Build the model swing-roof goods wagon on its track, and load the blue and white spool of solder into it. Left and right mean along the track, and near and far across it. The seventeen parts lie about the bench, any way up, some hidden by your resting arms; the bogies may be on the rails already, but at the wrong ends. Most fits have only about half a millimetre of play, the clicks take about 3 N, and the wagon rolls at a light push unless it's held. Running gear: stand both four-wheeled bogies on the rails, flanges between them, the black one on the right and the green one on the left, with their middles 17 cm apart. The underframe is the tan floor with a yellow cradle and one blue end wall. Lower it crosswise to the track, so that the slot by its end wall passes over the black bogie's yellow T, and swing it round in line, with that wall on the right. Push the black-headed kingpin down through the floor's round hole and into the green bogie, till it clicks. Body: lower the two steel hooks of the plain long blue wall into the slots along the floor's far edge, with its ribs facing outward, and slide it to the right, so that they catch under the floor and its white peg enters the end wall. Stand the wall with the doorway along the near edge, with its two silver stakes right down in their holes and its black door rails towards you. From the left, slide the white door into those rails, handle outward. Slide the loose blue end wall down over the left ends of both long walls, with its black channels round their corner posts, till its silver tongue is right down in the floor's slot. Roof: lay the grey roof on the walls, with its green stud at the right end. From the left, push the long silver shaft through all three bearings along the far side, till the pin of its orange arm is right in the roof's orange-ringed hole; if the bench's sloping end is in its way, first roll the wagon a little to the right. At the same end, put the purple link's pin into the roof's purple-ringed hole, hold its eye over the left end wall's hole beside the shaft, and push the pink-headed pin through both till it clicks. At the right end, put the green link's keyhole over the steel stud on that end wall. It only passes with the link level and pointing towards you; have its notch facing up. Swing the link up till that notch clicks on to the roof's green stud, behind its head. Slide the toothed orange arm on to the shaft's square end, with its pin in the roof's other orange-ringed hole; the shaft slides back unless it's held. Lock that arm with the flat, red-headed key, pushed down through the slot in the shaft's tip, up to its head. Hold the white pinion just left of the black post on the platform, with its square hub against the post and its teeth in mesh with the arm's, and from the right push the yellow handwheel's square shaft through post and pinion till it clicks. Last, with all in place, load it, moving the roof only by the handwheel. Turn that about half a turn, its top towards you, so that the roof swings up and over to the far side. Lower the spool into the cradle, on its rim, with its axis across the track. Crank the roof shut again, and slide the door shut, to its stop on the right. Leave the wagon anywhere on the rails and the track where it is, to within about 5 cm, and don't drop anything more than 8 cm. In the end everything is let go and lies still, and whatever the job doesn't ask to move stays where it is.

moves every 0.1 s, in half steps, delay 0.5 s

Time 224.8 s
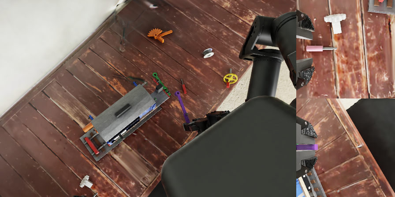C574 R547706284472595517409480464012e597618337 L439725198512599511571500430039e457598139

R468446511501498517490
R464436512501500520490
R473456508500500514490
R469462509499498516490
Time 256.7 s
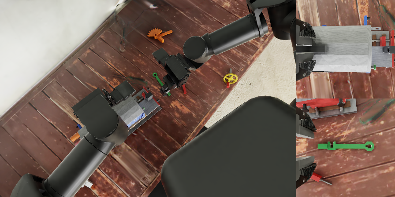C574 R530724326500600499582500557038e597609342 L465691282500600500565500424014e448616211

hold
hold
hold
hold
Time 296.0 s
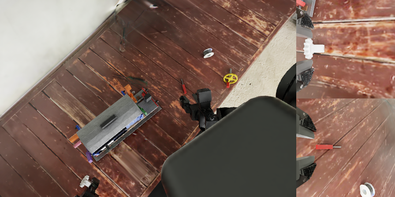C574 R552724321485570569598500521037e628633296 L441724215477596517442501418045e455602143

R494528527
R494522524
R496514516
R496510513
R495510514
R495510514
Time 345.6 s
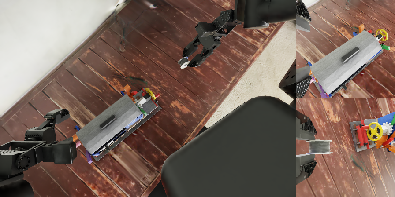C574 R544701352447579467453505588027e625589337 L440665275520588543503543410070e450616166

R458480474495496511490 L516482518506514505500e501510517
R458478474495494511490 L513482515506512505500
R450474469493494516490 L513482515506516508500
R438470461492492520490 L519480518509520508500
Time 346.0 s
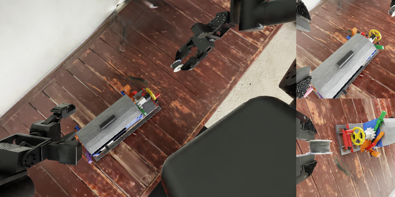C574 R535697346441571461449505586027e624591337 L445661279521587545490548413070e449617169

R461480474495496511490e497528492 L510486512506512505500
R460480476495496511490e497530492 L509488511506510505500
R454476467492494514490 L515486514507516507500
R442470459491492519490 L516484515507518507500
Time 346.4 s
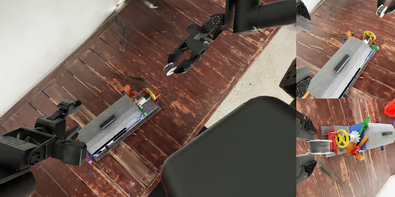C574 R526692339437563455445504583027e623595337 L449658282522586547478551417070e449618172

R461480480496496513490 L507488513506512505500
R461480477495496511490 L507488510506510505500
R452476469492494514490 L510488510506514505500
R441468461491494519490 L512486514507518507500
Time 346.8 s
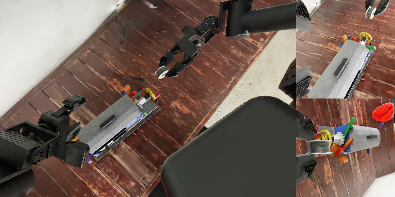C574 R517688332433554449441503581027e621601336 L452656285524584548468554422070e448618174

R460480479495496511490 L506490511506512505500
R461480477495496511490 L506490508506510505500
R450474472493496516490 L509490508504512507500
R442468462491492519490 L510488510504514507500
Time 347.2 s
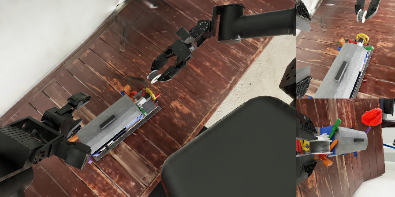C574 R508683326431545444437501578027e618607335 L454653287525583549458555428070e447618177

R463482479495496511490 L504492507504510504500
R464482480495496511490 L504492507504510504500
R454478470495494514490 L507490510506514505500
R449474463493494516490 L510488512507514507500
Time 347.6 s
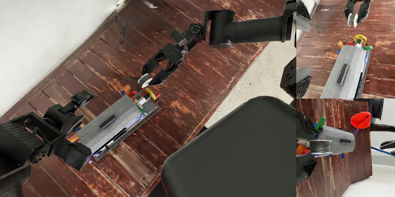C574 R498678319429535439435499576027e614613334 L456652289526582550450556434070e446617179

R451476468492494514490e465542478 L503492506504506504500
R448476465491494516490e458546474 L501496501
R463480479493498513490
R465484481496498510490
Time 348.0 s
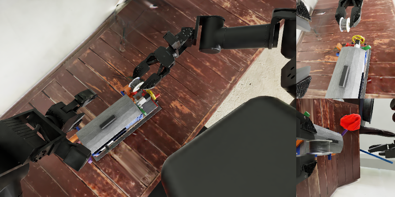C574 R489673313429525435432496573027e608621331 L458650290528582550442557441070e446617182

R457478476495496511490
R452474466492494514490
R458480472493494513490
R464484477495496511490
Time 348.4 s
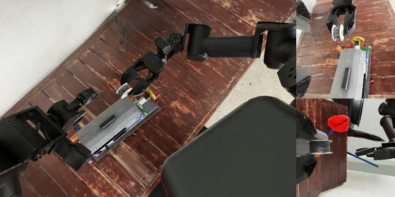C574 R481669306429514430429493570027e600628328 L459650291529581551440557443070e446617183

R467484480495496511490
R470486480495496509490
R473488482496498507490
R481492491
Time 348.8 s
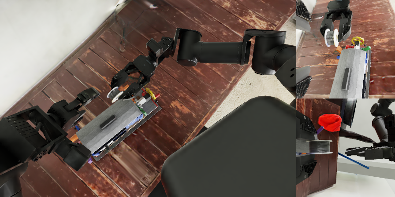C574 R472664301431505427427490568027e592633325 L459650291528581551440557444070e446617183

R486496492499498504490
R487494490
R487494490499498504490
R491496495e490508488
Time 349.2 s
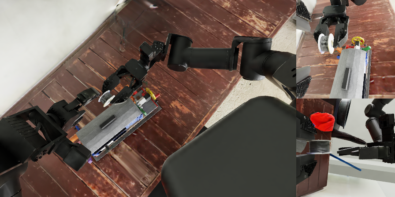C574 R466661297433498426426487567027e585636322 L459650291528581551440557444070e446617183

R491496495497500503490
R490494496
R488496492497500503490
R490496493
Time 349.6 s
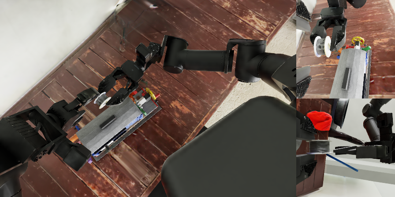C574 R464660295434495425426486566027e582637321 L459650291528581551440557444070e446617183

R494498497
hold
hold
hold
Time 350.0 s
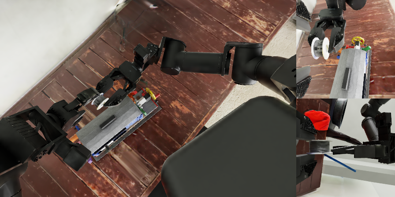C574 R462659293435493425426486566027e580638319 L459650291528581551440557444070e446617183

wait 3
L503516508501502499500
L508528515
L510532515500502497500
L510526512501502496500
L506518508
L506516505
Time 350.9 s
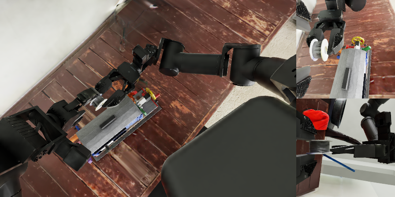C574 R461659293435493425426485566027e579639318 L459650292528581552439557444070e446617184

L507514507
L507516507
L509516508
L509516508
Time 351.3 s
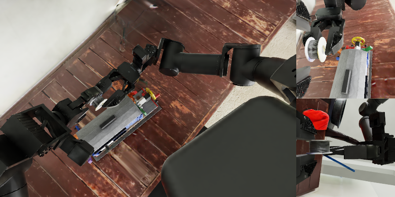C574 R461659293435493425426485566027e579639318 L460655294530580552440558445070e447619185

L507512507
L504508501499502499460
L503504500499502499460
L503502503499500499460
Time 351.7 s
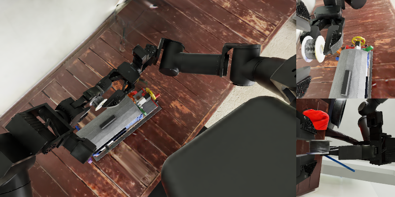C574 R461659293435493425426485566027e579639318 L461657296530580552440558445070e448620186

L501502501500500500460
L501502501500500500460
L501502501500500500460
hold
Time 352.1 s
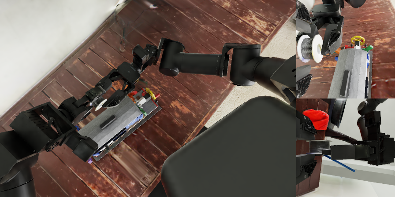C574 R461659293435493425426485566027e579639318 L461659296531580552440559446054e448621187

R500498500499498501519
R500498500499498501519
R500500500500500500516
R501504501501500499508
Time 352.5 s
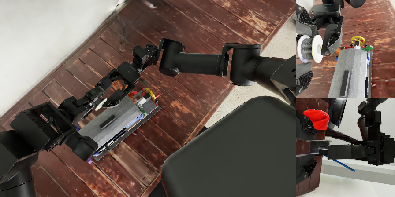C574 R461659293435493425426485566027e579639318 L461659296531580552440558445054e448621188

R507504507
R512504511
R519504523
R522506526
R521508525
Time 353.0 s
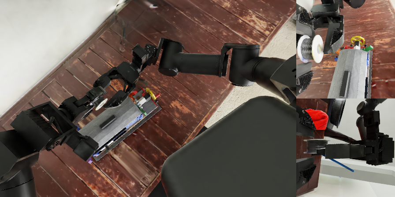C574 R461658293435492424426485565044e579639318 L462659297531580552440558445054e448621188

R516506521
R513504518
R513504515
R512504514
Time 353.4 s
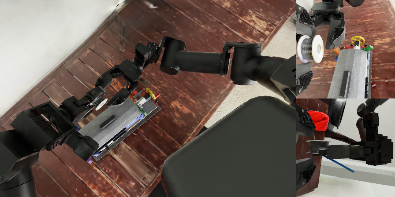C574 R464659296436492424425485565045e580638319 L462659297531580552440558445054e448621188

R512506514
R512504514
R509504511
R504504507
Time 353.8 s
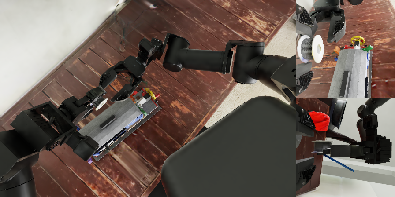C574 R467659300435492424425485565045e581637320 L462659297531580552440558445054e448621188

R503502503
hold
hold
R529502510505504491489 L517508499492504503490
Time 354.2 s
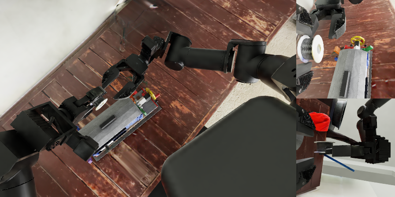C574 R469659302435493424425485565045e582637321 L462659297531580552440558445054e448621188

R557504521511508483489 L534516499483508509490
R573502522512506478491 L548516504483510512490
R543498504505502489500 L534506505490508507490
R541496506507502490500 L525510496490506507490
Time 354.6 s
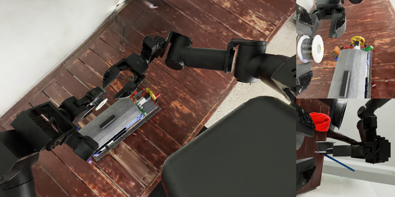C574 R469660302435493424425485565045e586636322 L462659297531580552440558445054e448621189

R557500512511504483500 L521518487483506512490
R571500523514506480500 L531522485481508512490
R543498507508502488500 L522510494490506507490
R543502507507502487500 L514510488490504507490
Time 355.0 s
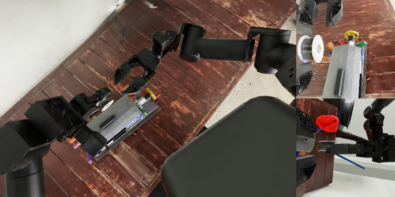C574 R479660307431505427427489568034e600628327 L468663296528587541434549443054e448621193

R557502515509506481500 L506518479486502512490
R570504525512506478500 L512520476485504510490
R543500507508502488500e533454506 L510512487492504506490e485478505
R531524505505502491500 L505508489492502506490e482472502
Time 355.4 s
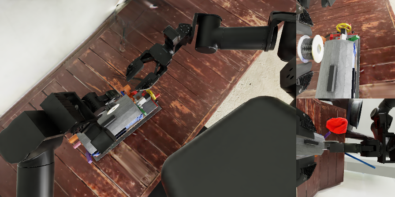C574 R490661311430519431429492570034e611617332 L472667293523592531429537440054e449621196

R536548509505504489500 L495512476488502510490
R543558516508504486500 L501516473488502510490
R536564512507504490500 L499514475488502510490
R527570506504504493500 L496514475489502509490e483474501
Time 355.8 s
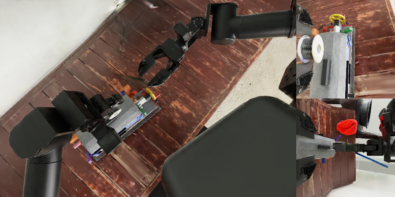C574 R501661314431531435431495572034e619606335 L473671289518596522427528438054e449621198

R520562502501502493500 L498510482492500506490e479468499
R517560505501502493500 L491508478492500509490
R517566508503502494500 L492510476489500509490
R513546504 L497506483492500506490
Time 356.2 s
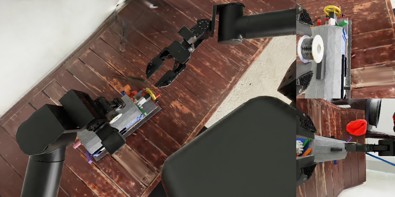C574 R508671317432539439432496573034e622605334 L472674284510599513425517436054e446617198

R511540502501502496500 L498504487496502504490e484472502
R513550504 L495506485495502506490e482466502
R514558502501502496500 L488508478492500509490
R514556505 L492508479490500507490
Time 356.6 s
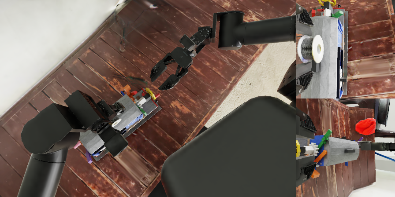C574 R511684318432544440433498574034e621609332 L470676280505600506425508435054e444614198

R510546507503502497500 L497504486494500503490
R510542504503502494500 Le487472505
R509536505 Le485466505
R507532504e492524485 L496496499
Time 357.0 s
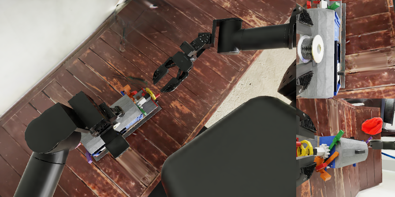C574 R514694318433546442434499575034e620614329 L469678277502600502424503435054e442610198

R506522503
R503516503501502499500
R503518503 Le492478506
R504518501 Le490474505
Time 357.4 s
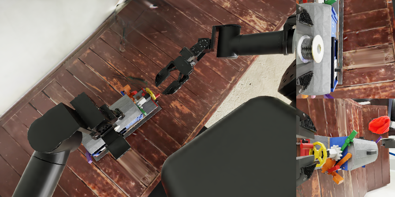C574 R516702319434548443435499576034e618619327 L469678275501600500425501434054e441608198

R506516500 L494498500
R503514500501500499500
R503516500
R501512501
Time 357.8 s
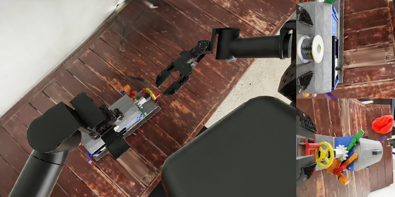C574 R517706320434549444435499576034e617622326 L469678275501600500425501434054e440606198

R500506500 Le493482504
Le494484503
hold
hold
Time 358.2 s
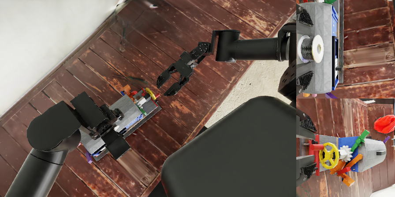C574 R518709320434550444435500576034e616623325 L469678275500600500424500435054e439604199

hold
hold
hold
hold
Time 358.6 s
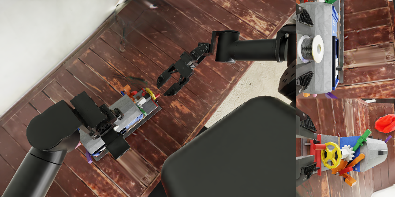C574 R518710320434550444435500576034e616624324 L468678275500600500424500434055e439602199

hold
hold
R493506493
R487512488
R485512486
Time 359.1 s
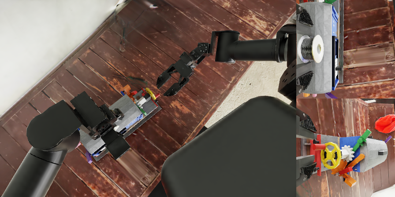C574 R518710320434550444435500576034e615624324 L469678275500600500424500434055e439602199

R491506495
R493504496
R491506495
R488508492
R490508493
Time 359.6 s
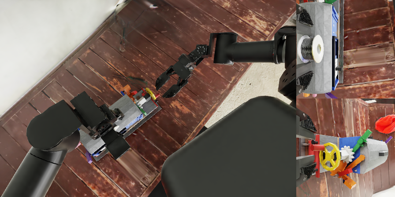C574 R516712318434550444435500576034e615625324 L469678275500600500424500434055e439602199

R490506493
R494504497500500497466
R497502500500500497466
R497498500500500500475
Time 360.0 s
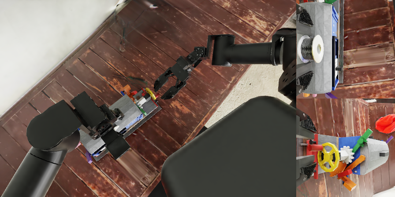C574 R514713316434550444435500576034e614626323 L469678275500600500424500434054e439602199

R500498500501500501487
R500498500501500501487
R500498500500500500487
hold
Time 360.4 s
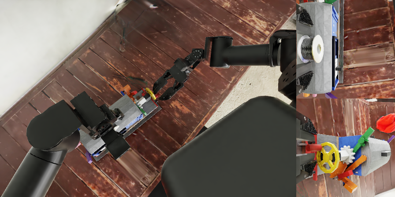C574 R513714316435551444435501576014e613627323 L469678275500600500424500434055e439602199

hold
hold
hold
R496504504
